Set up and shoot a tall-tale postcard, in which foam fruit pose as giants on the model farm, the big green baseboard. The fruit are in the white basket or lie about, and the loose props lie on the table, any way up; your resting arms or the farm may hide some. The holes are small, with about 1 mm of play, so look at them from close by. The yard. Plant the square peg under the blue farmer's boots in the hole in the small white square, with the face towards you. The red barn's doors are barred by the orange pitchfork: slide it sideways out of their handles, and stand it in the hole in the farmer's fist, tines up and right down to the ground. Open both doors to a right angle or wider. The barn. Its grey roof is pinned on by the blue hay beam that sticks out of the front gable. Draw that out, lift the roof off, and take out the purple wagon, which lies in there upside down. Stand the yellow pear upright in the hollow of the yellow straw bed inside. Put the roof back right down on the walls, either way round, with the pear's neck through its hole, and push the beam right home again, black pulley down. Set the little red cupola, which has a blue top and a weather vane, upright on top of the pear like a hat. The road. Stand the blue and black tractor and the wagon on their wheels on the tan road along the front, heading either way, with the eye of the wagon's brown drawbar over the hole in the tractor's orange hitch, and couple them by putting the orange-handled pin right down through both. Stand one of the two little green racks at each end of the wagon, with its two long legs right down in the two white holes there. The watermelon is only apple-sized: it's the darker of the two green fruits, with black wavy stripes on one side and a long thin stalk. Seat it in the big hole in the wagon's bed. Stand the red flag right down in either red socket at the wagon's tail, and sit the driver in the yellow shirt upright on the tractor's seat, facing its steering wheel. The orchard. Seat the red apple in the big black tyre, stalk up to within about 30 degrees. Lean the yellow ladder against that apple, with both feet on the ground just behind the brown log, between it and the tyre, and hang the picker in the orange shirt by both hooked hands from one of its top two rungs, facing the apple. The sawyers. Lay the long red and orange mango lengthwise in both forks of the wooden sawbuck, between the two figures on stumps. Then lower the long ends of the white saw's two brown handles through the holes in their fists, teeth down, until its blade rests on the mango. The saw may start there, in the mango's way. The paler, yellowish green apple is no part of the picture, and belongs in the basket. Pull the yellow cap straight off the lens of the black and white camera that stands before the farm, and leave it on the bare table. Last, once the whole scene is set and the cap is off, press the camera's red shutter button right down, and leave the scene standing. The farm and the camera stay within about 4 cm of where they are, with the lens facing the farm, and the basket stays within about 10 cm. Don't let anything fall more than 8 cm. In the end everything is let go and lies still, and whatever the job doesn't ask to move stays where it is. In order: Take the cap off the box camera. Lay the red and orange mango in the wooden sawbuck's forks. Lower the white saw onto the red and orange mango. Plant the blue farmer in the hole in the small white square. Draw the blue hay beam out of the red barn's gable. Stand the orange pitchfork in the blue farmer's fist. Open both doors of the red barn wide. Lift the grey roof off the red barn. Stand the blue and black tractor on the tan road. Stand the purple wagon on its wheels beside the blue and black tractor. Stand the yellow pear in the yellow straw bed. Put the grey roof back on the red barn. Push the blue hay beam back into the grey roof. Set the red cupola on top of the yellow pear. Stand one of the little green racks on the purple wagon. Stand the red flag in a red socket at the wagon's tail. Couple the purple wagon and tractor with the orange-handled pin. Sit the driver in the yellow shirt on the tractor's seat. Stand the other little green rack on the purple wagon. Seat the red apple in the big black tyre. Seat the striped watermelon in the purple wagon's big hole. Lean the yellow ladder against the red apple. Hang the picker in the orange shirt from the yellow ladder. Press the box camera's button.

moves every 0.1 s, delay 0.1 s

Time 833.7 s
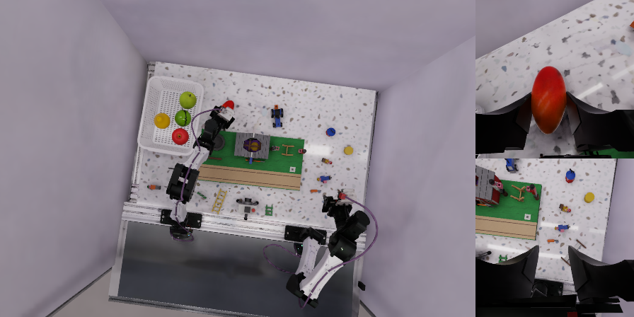C587 R600799225497566575600500503052 L488849323545538581583516447057

L501459502503500499500
L500465502503500499500
L500472501
L500478501
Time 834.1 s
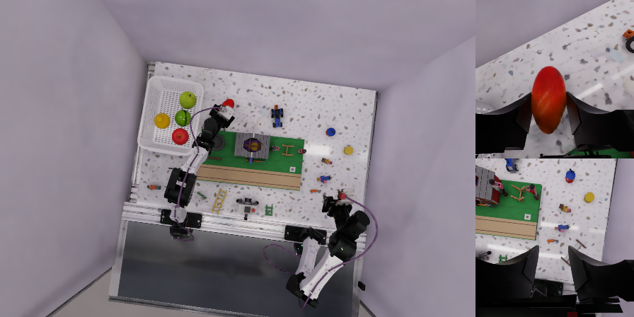C587 R600799225497566575600500503052 L488842323545537581583516447057

L500480501
L500479502503500499500
L500478503504500499500
L501477503504500498500
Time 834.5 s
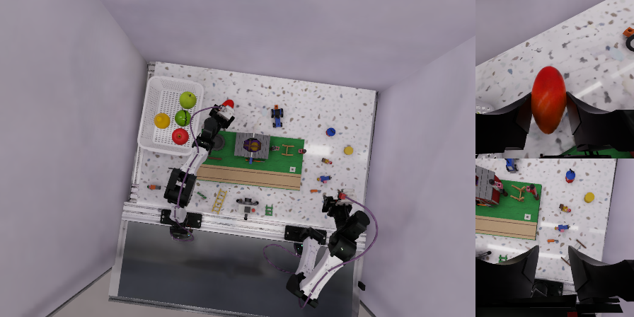C587 R600799225497566575600500503052 L488843322544539581583516447057

L501477503504500498500
L501479503504500498500
L501484502503500499500
L500493501
hold
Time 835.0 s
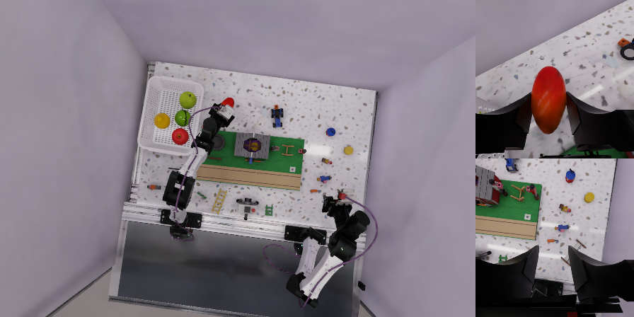C587 R600799225497566575600500503052 L488836323545535582583517447057

L499506499
L500506499
L500506499
L500505499
L499505500
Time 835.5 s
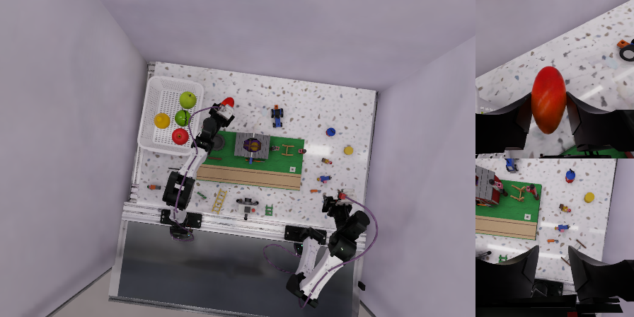C587 R600799225497566575600500503052 L488836323545535582583517447057

L500505500
L500504500
L500504499
L500504500
L508493501498499500500
L517482503496497499500
L531464501494495498500
L545451496492493496500
L559457485489490495500
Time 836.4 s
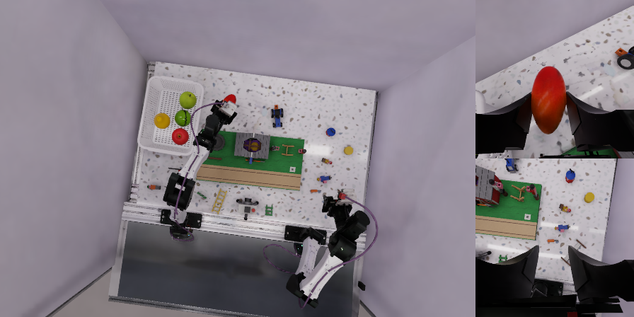C587 R600799225497566575600500503052 L493829326543536583584517449057

L565467478487487494500
L565485470486484494500
L563502466486481495500
L558518462486479496500
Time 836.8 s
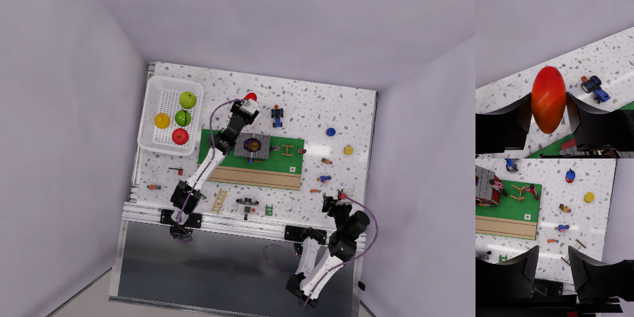C587 R600799225497566575600500503052 L517811321541536584588508453057

L555524459488478497500
L550517455491478496500
L548506453495478495500
L544498450499478493500
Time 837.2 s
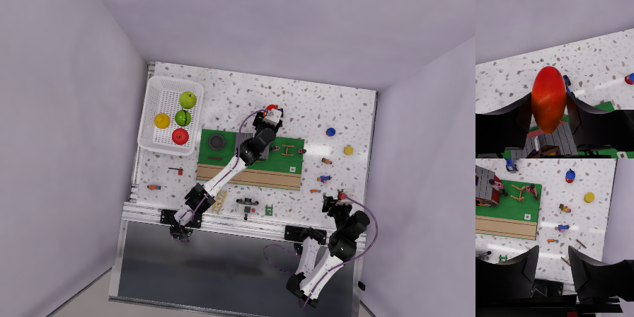C587 R600799225497566575600500503052 L539813307531542585594501465057

L541496447501478493500
L534513446500480497500
L529529447499481501500
L517543456498483506500
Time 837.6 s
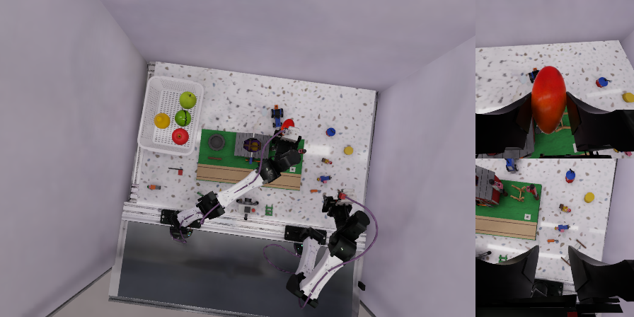C587 R600799225497566575600500503052 L557809290524538589597494477057

L507550464497485510500
L497546475498487510500
L492537484499489508500
L490528491501491505500
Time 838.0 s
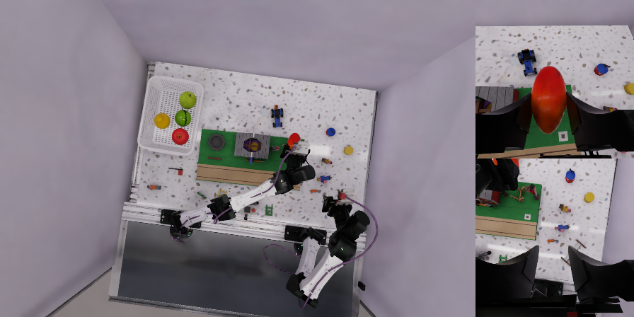C587 R600799225497566575600500503052 L564821278514542590599499485057

L491523496502493503500
L493521498502494502500
L494524497502495503500
L495519497501496502500
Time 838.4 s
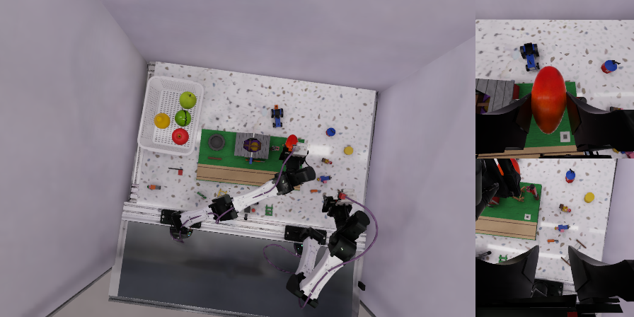C587 R600799225497566575600500503052 L562825278510542590599501489057

L495517497502496502500
L495516497501497503500
L495516497501497503500
L495514497501497503500
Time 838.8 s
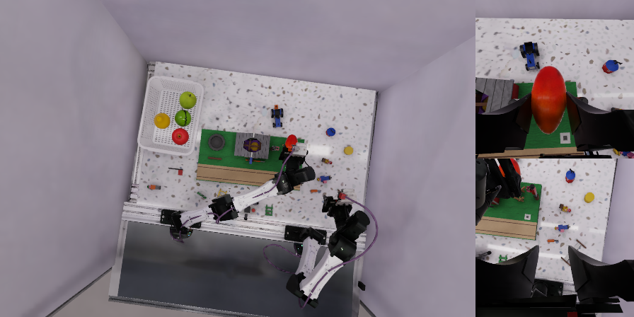C587 R600799225497566575600500503052 L562826278509542590599501489057

L495513497501497503500
L496513497501497503500
L498510497
L499507498
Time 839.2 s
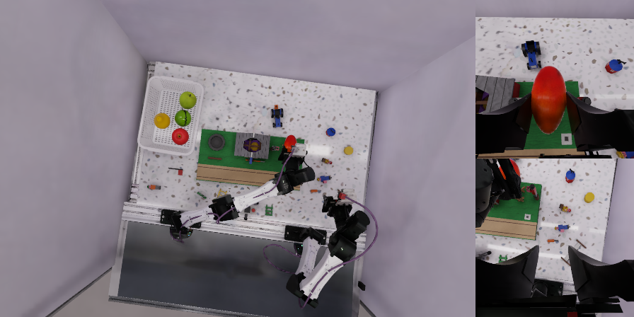C587 R600799225497566575600500503052 L562828277507541591600502491057

L498505499
L498501500
L498499501
L499497501
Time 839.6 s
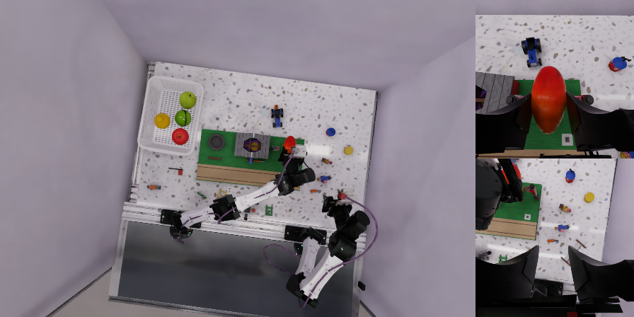C587 R600799225497566575600500503052 L561830277506541591600503492057

L499497501
L499498501
L499498501
L499498501
L499498501
L499498501
L500498500
L500505497500501499500
L500511494
L501510494
L504502496502501496500
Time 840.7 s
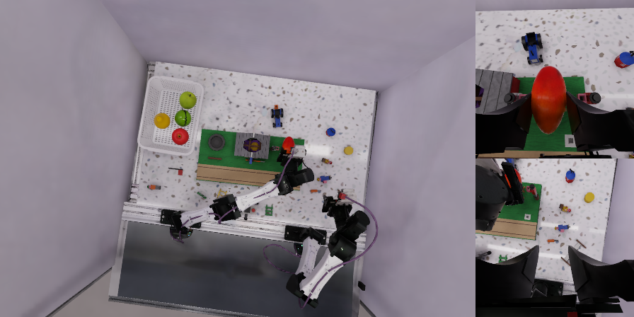C587 R600799225497566575600500503052 L560836276504543590599507492057

L509494498503501493500
L508497498503501493500
L506496497502501495500
L504497498501501496500
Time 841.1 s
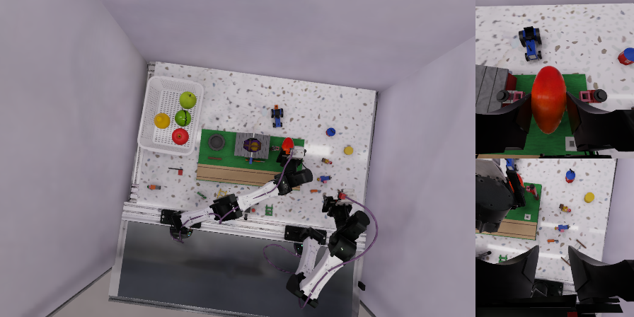C587 R600799225497566575600500503052 L560838276505541591600505492057

L504500498500501497500
L504502498500502497500
L504504498499502497500
L504505498499502498500
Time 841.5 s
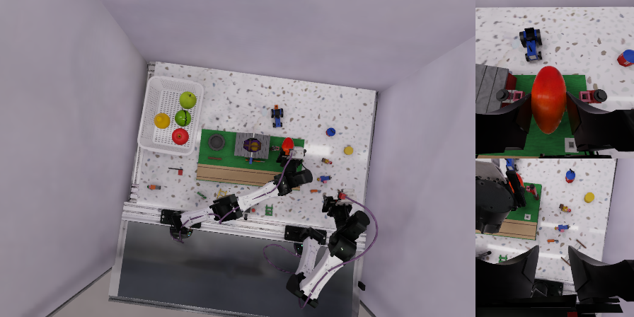C587 R600799225497566575600500503052 L560839276505539592600504493057

L504505498498502498500
L504505498498502498500
L504505498498502498500
L504505498498502499500
L504505498498502498500
L504505498498502498500
L504505498498502499500
L504505498498502499500
L504505498498502499500
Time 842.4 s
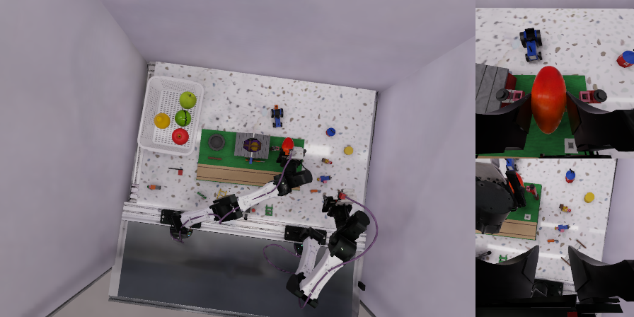C587 R600799225497566575600500503052 L560839276505539592600503494057

L504505498498502499500
L504504498
L503504498
L503504499
L503504499
L503504499
L503504499
L503504499
L503504499
L503503499
L503503499
L503504499
L503503499499502499514
L503503499499502499511
L503502499499501499508
L498492503503498500500
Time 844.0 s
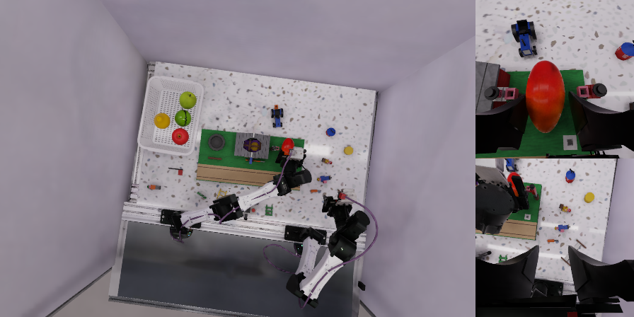C587 R600799225497566575600500503052 L562842274509543590599502489068

L496489505504496500500
L496489505504496500500
L496490504504496500500
L493487500504496501500
L490484495504495503500
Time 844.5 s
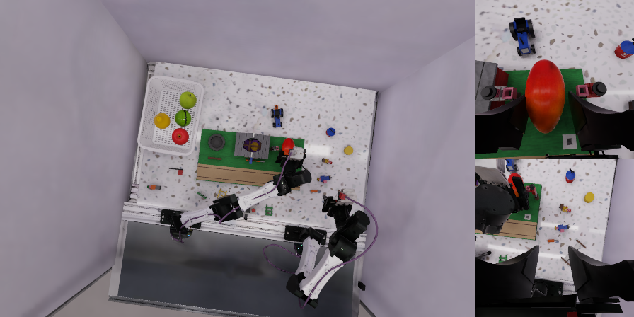C587 R600799225497566575600500503052 L562842274509543590599501489067

L491477488504496502500
L493469480503497501500
L495466477503499501500
L495461478
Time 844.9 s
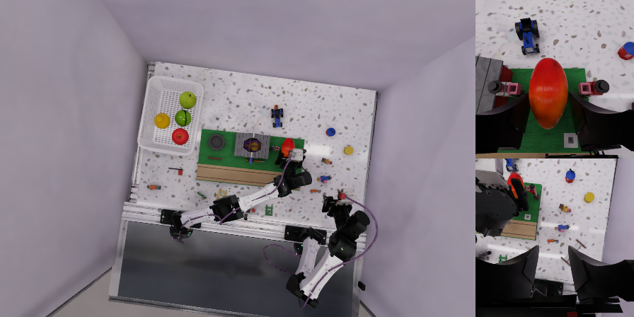C587 R600799225497566575600500503052 L561842272506542591600503492067

L494459484503499499500
L492461489503498499500
L491467494502498499500
L492472496
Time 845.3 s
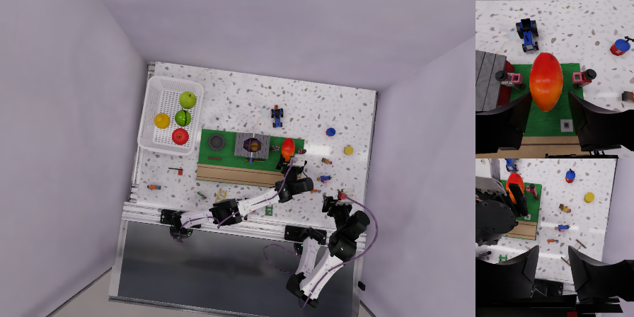C587 R600799225497566575600500503052 L561838267507542591600503491067

L493475496
L494474496
L495474497
L495473497
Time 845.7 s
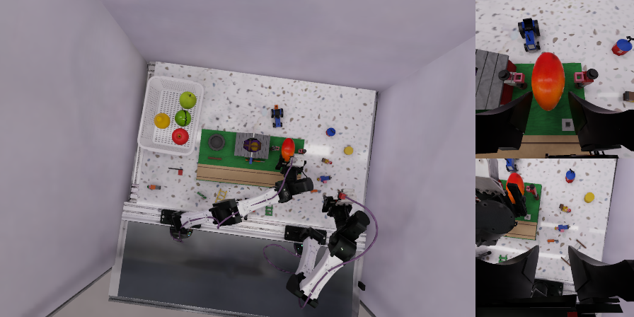C587 R600799225497566575600500503052 L561838267506542591600504492067

L496475497503499499500
L498480498
L499490498
hold
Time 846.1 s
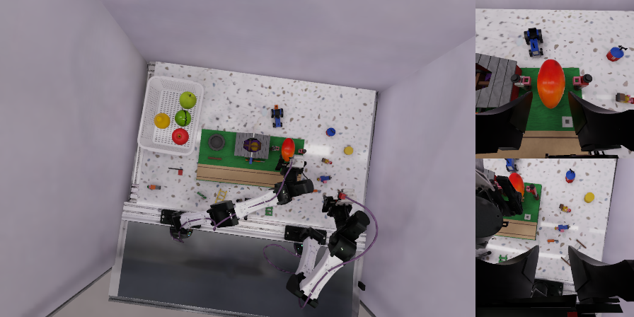C587 R600799225497566575600500503052 L560830267506539592600502493067

L499508500
L499509501
L500509501
L500508501
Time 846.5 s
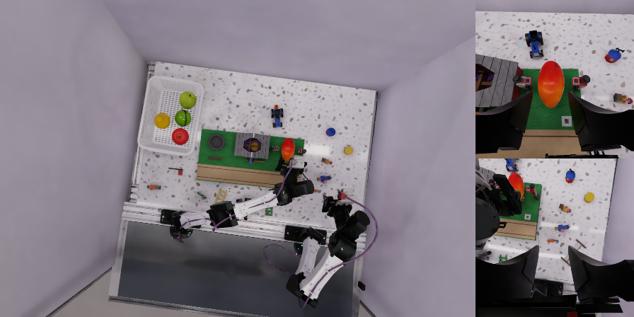C587 R600799225497566575600500503052 L560829266506539592600502493067

L500508501
L500508501
L500508501
L500507501
L500507501
R507508502494498497496 L499499488
R514517504489496493500 L498491474
R525531507479491488490 L482480481496499502500
R533540508472486482492 L467467491494499503500
R535543506468480479490 L447458517492498503500
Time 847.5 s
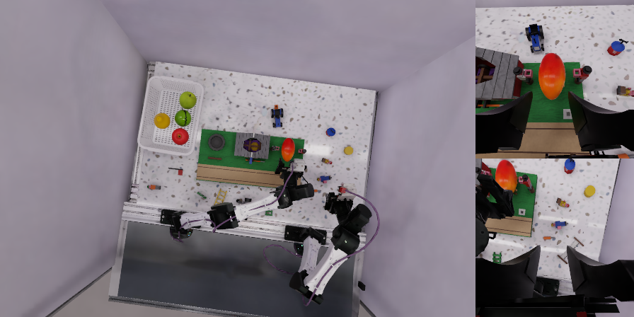C587 R604806227497575566600498506045 L559831262505541591599506492067

R536541503467477477495 L433451537489497502500
R534537497467473477500 L423453548488497502500
R533534495467471478500 L422462548486499504500
R531533493466468481500 L422476535485503506500
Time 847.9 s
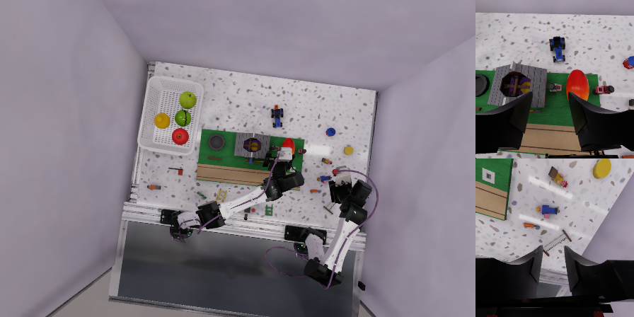C587 R613821229500593537595489529038 L540817273498547588600506499067

R529533492466467483500 L425482524484506507500
R525528491467467486500 L424483514484508506500
R522524491469468488500 L423479510484509504500
R518519492474473491500 L421478504485509502500
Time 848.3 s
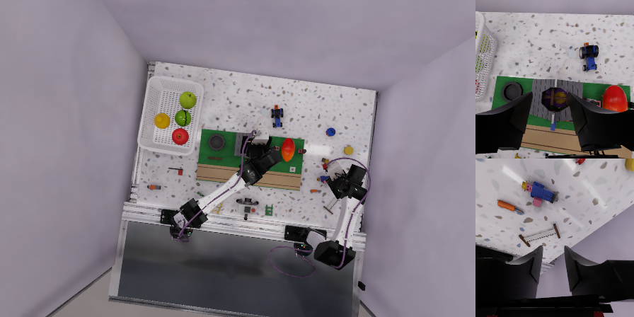C587 R621834229506600507581491558038 L515811284493558581599511500067

R515516492479477493500 L419478500486509501500
R510513492485484495500 L420482491487510500500
R507512494491489497500 L422485485487511499500
R503511495494493498500 L424487477488512498500
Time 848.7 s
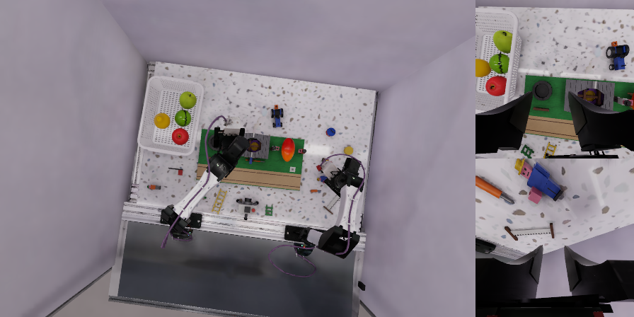C587 R625840229511599491569499572038 L488803287493567574599512499067

R501511493494495499500 L427488472490512497500
R500509492494496499500 L430491463491513496500
R499506491494496499500 L434493456493514495500
R499504491494496499500 L439495449495515494500
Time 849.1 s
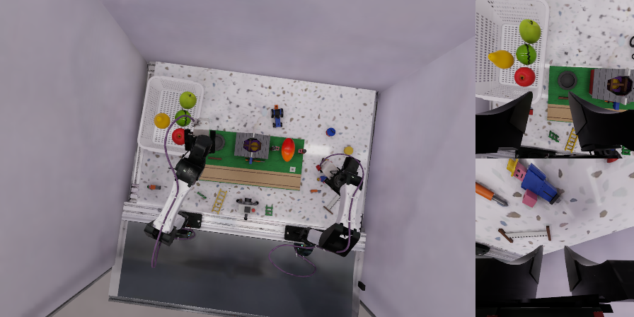C587 R626842230513599492567497574038 L461798281496573569600509496067

R498503490494496500500 L444497443497516493500
R498502490494496500500 L454501438499517493500
R497502490494497500500 L463504435502518493500
R497502490494497500500 L478508440504519494500
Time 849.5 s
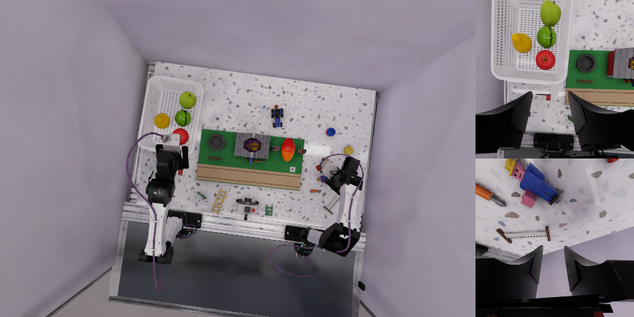C587 R626843230514599491566497575038 L438795265501573568600504494067

R497501491495498500500 L490510446505519494500
R498501493496499501500 L502510459505518495500
R499500495 L508511469505517496500
R499500497 L512510479504515496500
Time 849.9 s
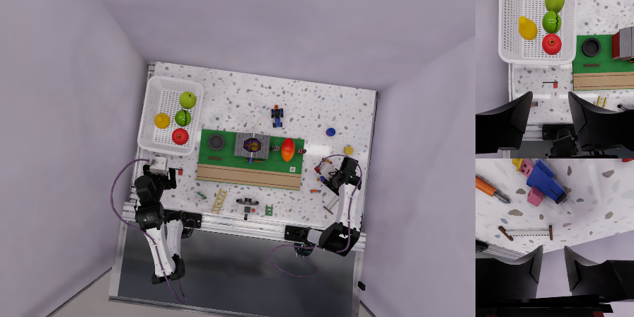C587 R625843228514598488565500576038 L429796248507568573599503488067

L512510486504513496500
L512508492502511496500
L512506496502509496500
L512504499502508496500
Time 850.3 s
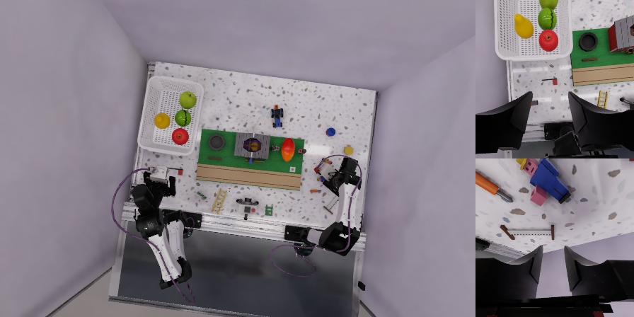C587 R625843227513598487564502576038 L429797243512566574598503482067

L511504500501507496500
L510504500501506496500
L510503500501506497500
L508503500501505497500
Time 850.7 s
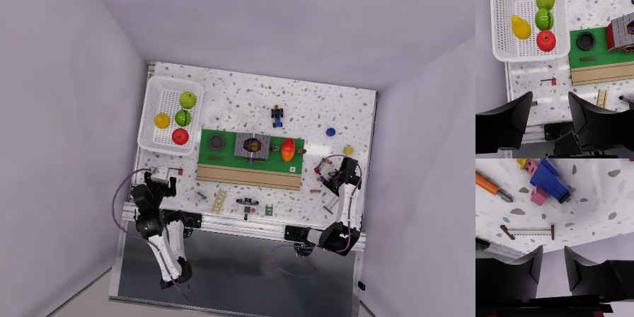C587 R625843227513598487564502576038 L430797243514566574598502479067

L506501500501504498500
L504499501501502499500
L502499501
hold
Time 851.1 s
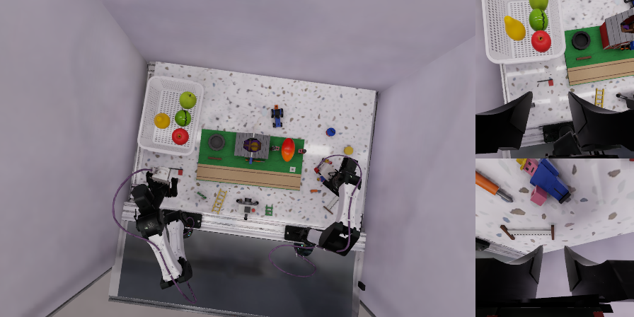C587 R625843227513598487564502576038 L432798243518565574597500476067

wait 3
R501508499
R501516497500501499500
R501517497
R501519500
R502518503
